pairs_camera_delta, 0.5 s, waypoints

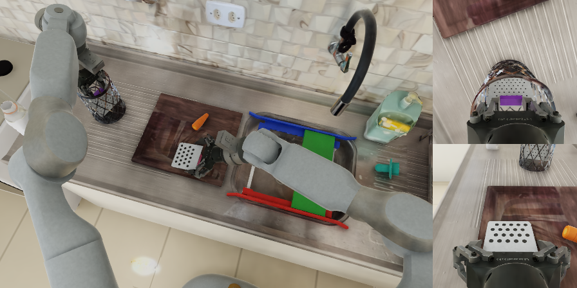R -89 44 948, -70 10 71, 27 -88 39, 101. L -394 -169 954, -8 35 93, -57 75 -33, 40. Camera 1025, 0 -41 -91

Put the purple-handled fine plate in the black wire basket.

R: position x=+0 y=+1 z=+3 rotation rx=+0.5 ry=-0.3 rz=+0.3 grip=-4 | L: position x=-1 y=+1 z=+1 rotation rx=+0.0 ry=+0.1 rz=-0.1 grip=-40
